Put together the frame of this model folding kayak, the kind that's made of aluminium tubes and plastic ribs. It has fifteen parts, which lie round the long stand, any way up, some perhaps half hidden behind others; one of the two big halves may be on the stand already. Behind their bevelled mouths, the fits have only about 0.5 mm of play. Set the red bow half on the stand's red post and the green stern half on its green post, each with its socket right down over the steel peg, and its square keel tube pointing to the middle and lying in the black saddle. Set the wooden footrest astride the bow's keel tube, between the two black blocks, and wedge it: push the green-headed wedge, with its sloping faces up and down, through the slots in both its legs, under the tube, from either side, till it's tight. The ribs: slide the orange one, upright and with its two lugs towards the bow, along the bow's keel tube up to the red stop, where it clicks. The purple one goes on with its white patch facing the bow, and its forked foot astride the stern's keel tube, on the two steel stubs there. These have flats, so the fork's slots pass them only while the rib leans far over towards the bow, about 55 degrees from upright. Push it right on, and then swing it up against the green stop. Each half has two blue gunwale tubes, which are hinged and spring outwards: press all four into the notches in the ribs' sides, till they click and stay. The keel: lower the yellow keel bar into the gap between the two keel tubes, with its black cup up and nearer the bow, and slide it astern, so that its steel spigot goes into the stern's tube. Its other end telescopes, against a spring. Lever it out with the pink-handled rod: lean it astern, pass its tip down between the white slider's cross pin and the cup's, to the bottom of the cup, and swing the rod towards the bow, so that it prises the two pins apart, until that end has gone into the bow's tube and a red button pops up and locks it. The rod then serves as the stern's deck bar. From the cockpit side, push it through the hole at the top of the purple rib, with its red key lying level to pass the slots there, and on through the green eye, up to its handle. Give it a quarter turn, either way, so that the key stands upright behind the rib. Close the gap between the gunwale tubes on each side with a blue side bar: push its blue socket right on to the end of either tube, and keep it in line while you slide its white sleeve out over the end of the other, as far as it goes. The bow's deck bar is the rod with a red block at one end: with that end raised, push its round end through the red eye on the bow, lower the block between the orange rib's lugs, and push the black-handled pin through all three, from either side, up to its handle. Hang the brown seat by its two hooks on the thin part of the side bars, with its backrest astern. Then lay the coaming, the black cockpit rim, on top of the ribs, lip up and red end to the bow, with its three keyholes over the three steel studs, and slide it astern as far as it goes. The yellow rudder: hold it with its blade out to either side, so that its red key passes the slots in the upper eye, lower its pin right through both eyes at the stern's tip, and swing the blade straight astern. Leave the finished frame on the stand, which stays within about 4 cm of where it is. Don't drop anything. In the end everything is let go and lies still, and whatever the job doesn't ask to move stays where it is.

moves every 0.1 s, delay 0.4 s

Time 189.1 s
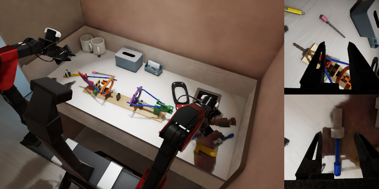C549 R575711378535592517544500410044 L404667466533571562576441527029

R501506500
R501505500
R500503500
R499502500
hold
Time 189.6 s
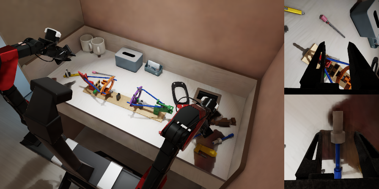C549 R576714378535592517544500410044 L404667466533571562576441527029

hold
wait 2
R500500501500500500460
R500500500500500500460
R500500500500500500470
R500500501500500500481
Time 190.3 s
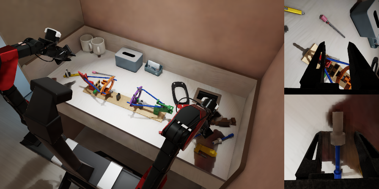C549 R576714378534592517543500410044 L404667466533571562576441527029

R500500500500500500481
R500500500500500500481
R499489502500499499490 L510501500501505497500
R499478505501498499490 L519501501502511494500
R496472510501494497490 L524503501502515492500
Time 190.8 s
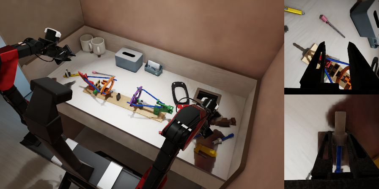C549 R576714378534592517543500410019 L404667466533571562576441527029

R494469515502491496490 L525505502501516492500
R488472521501487495490 L525506502501516492500
R486475525501484494490 L526505503501516492500
R482477527501482493490 L525505502501516492500
R481477527501482493490 L525505502501515492500
R480476526501482493490 L526505502502516493500
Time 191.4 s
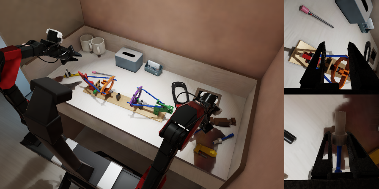C549 R573705382535591520554498416019 L416668466557563553571430506029

R479476526502482493490 L528504501502517492500
R477477525502482493490 L528504501501517492500
R476476524502482492490 L528504501502517492500
R485484515501489495490 L517502502501509495500
R484483514501489495490 L517502501501509496500
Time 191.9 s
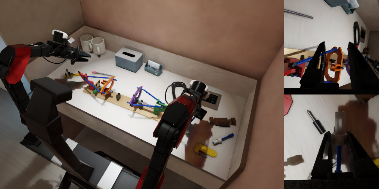C549 R564695395537587533577491437019 L429669466578551535559421485029

R480482517501485494490 L522500500502514493500
R483485514502490496490 L517502501502510495500
R482486514501490495490 L517505502501510496500
R478486518500485493490 L523501500502515493500
R471486525501482492490 L528503501502517491500
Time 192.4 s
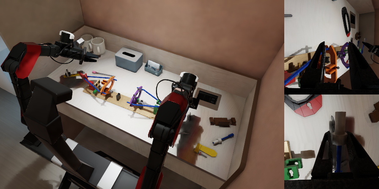C549 R555688404536583543589483458019 L440670466590541516544415470029

R471487526501482492490 L527506501501516492500
R483492516501489496490 L517504501501510496500
R482493516501490496490 L518502501502510495500
R477493519500486493490 L522500500502514492500
R480494515501489495490 L517503500501510495500
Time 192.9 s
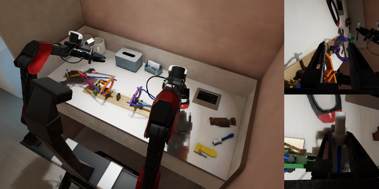C549 R545682412533579551594474479019 L449671467595531497527412462029

R479494515501489495490 L518505501501510496500
R475492517500486493490 L522501499502514493500
R479493514501490495490 L517502500501510495500
R477494513501490495490 L515505501501509496500
R474493515500486493490 L517501500502511494500
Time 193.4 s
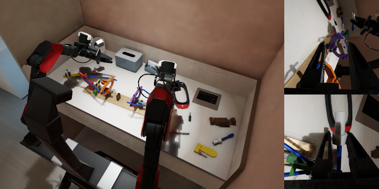C549 R535679419529576558594465499019 L458672467595521478510411456029

R477494513501489495490 L514500501501508496500
R477497513501490495490 L510503499500505498500
R472498515500486493490 L507500499501505498500
R476498513501489495490 L506499499501504498500
R476501514501490495490 L504500499
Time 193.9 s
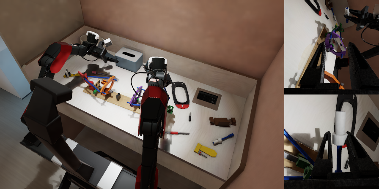C549 R523675426523573565588456518019 L466674467591514462494411454029

R472503516500487494490
R474504514500489495490
R473505513500489495490
R469504514501487493490
R473503513501490495490
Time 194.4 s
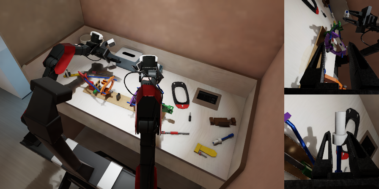C549 R511676432517570569577447535019 L468674467590512458490412454029

R471505512500489495490
R469506513500487493490
R471505510501489494490
R469506509501489495490
R467506510501488493490
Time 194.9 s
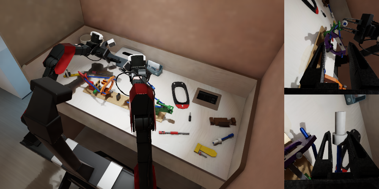C549 R500677438511569572565440547019 L468674467590512458490412454029

R471505509501489494490
R471507507501490495490
R475507506501491496490
R476506505501492496490
R482504504501494497490
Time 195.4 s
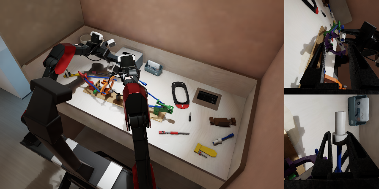C549 R485680442504567574547433558019 L468674467590512457490412454029

R487506503501496498490
R491507502501497498490
R492507501500497498490
R494508500
R494507500500498499490
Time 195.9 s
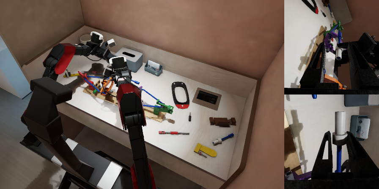C549 R475683444499566575535430562019 L468674467590512457490412454029

R495505500
R496505499
R498506500
R498505499
R499501499
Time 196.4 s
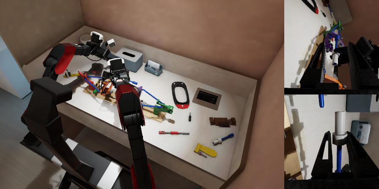C549 R472686445497566575531429563019 L468674467590512457490412454029

hold
R499498500
hold
hold
hold
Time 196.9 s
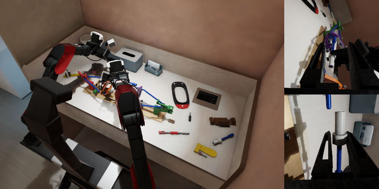C549 R471689445497566575530429564019 L468674467590512457490412454029

R500502500500499499490
R501504500
R502506500498500500490
R502506500
R502508500
R501509500
R501509500
R501509499
R501506500
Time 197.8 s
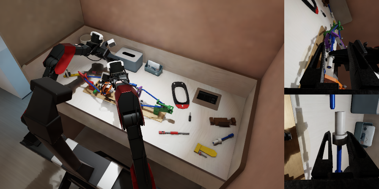C549 R471690445497566575529429564019 L468674467590512457490412454029

R502502499
R503498499
R504498499
R506499498
R506499498
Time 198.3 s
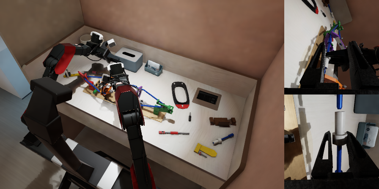C549 R471693445497567574529429565019 L468674467590512457490412454029

R506498498
R506498499
R506498499
R506499498
R505498498
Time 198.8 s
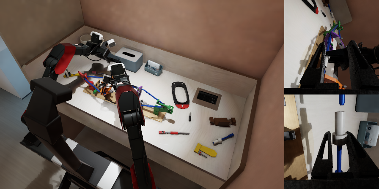C549 R473694444497567574529430565019 L468674467590512457490412454029

R505498499
R505499499
R504499499
R503499499
R503499500
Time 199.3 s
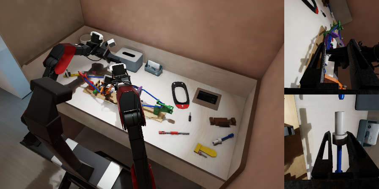C549 R474693444497567574529430565019 L468674467590512457490412454029

R503499500
R503499500
R503499500
R503499500
R502499500
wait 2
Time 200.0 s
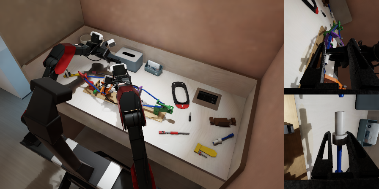C549 R474693443496567574529430565019 L468674467590512457490412454029

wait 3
R499501498501501501490
R496503496501502502490
R496504495
R496505495
R497505496
R495506498
R494507499
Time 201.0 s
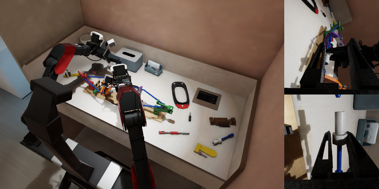C549 R474693443496565576531429563019 L468674467590512457490412454029

R493507500
R492506500
R490506500
R488506500
R489506500
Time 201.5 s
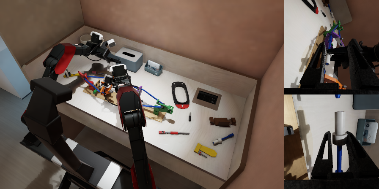C549 R474692443497565576532429562019 L468674467590512457490412454029

R490506499
R492506498
R492505498
R492505498
R492505498
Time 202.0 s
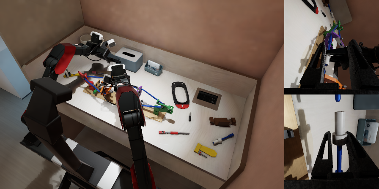C549 R473693444498565576532429563019 L468674467590512457490412454029

R493505498
R494504499
R496503499
R497503499
R499503498
R499503498
R499503498
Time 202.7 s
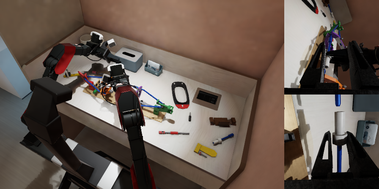C549 R472692444497565576532428562019 L468674467590512457490412454029

R499502499
R499502499
hold
R499503500499502500490
R499503501499503499490
R499504500
R498504499
R499504499
R499503499
R499504498
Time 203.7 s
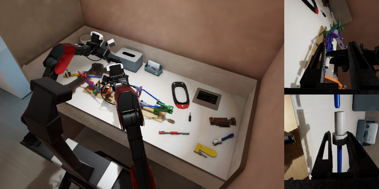C549 R471693445499565576533428562019 L468674467590512457490412454029

R500503498
R500503499
R500503499
R500502499
R500503500499502499490
R500504500499503499490
R498504501
R496503501
R495503501
R495503501
R496503501
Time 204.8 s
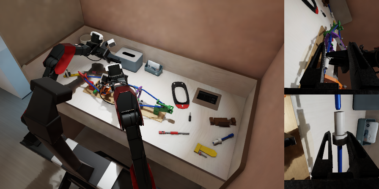C549 R471693445501565576534428561019 L468674467590512457490412454029

R496503501
R495503502
R495502502
R495503502
R496502502499501501490
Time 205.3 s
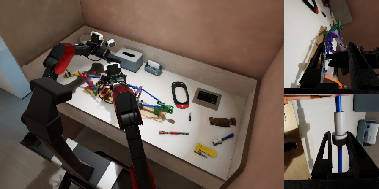C549 R470693446502566575534428561019 L468674467590512457490412454029

R497503501
R499503501
R499503500
R500502500
R500503500
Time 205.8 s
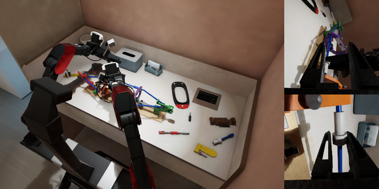C549 R468693446502566575534429562019 L468674467590512457490412454029

R500502500
R500503500
R500503500
R502500502499500499517
R505497503499500498517
R504496504500500498514
R506494506
R506494506
R506493505503501499500
R506493505503500499500
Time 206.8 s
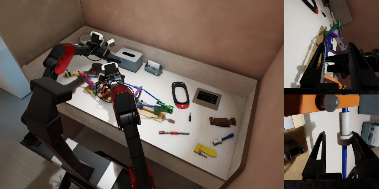C549 R467695445502569572533432565035 L468674467590512457490412454029

R506492505503500499500
R509492502
R512493499
R512495497
R510495497
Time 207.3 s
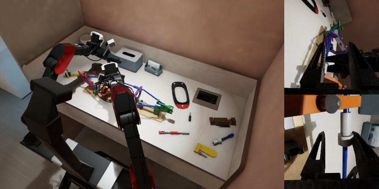C549 R467695446502569572533431565036 L468674467590512457490412454029

R509496497
R509496497
R508496498
R507495498
R506496498
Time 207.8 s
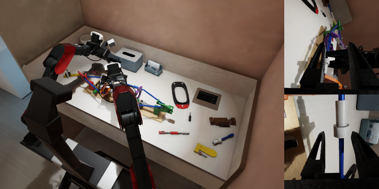C549 R471694445502568573533430564036 L468674467590512457490412454029

R505496499
R503497500
R502497501
R502497501
R502497501
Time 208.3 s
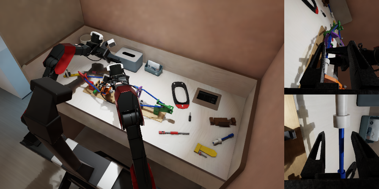C549 R474694444503568573533430564036 L468674467590512457490412454029

R502497501
R501497501
R501498501
hold
hold
hold
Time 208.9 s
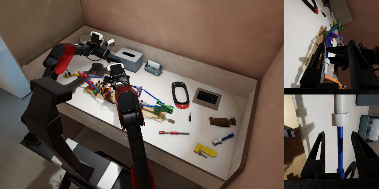C549 R474694444503568573533430564036 L468674467590512457490412454029

hold
R500500500500500500463
R500500500500500500463
R500500500500500500478
R500500500500500500494
R500500500500500500494
R500500500500500500494
hold
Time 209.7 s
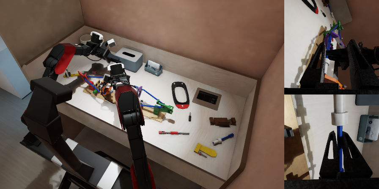C549 R474694444503568573533430564006 L468674467590512457490412454029

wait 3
R502500499
R503500499
R504499499
R504499500
R504499500
R503499500
R503498500
R502499500
R502499500
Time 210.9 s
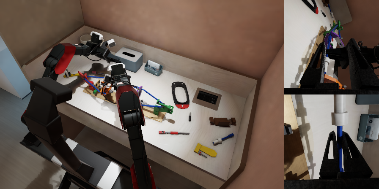C549 R475694444502568573532430564006 L468674467590512457490412454029

R502499500
R502499500
R502499501
R502499501
hold
R502501500
R502500500
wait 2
R501500500501501500530 L489503503501494505500
R501500500501501500530 L477505505502489510500
R497494492500499501522 L468503504502486513500
R492489485 L465502504502485513500
R500480481500500501500 L466504501502486513500
R507474479500501501500 L467506500502486514500
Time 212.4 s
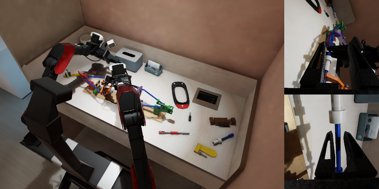C549 R477693444504567574533429562032 L465676467591519463499412452029

R516473481500503502500 L469505500502487513500
R524475483501504503500 L472503500502489511500
R523480486501504502500 L477503501501491509500
R524483486501504502500 L479503501501491508500
R525484486501504502500 L478504501501491509500
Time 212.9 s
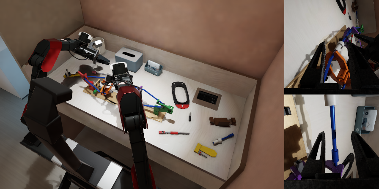C549 R481685436504568574535430562036 L449679469590542487531418452029

R529484485501505502500 L477504500501490509500
R517489490500503501500 L485501500501494505500
R516489489500503502500 L485501500501494505500
R520488486501504502500 L481504501501492508500
R528486483501506502500 L477504500501490509500
